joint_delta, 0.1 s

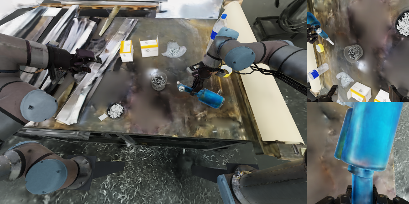R joints 97 -77 102 -96 -73 -71, 437 -169 160, -33 26 -91, -91 18 38, 36. L joints 66 -113 127 -145 -108 -41, 438 302 351, 45 -53 -72, -3 79 -61, 88. Camera 71 23 760, 44 4 -90, 5 -100 -2

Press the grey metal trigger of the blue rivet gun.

R493523468546536518464 L490529518428479465500
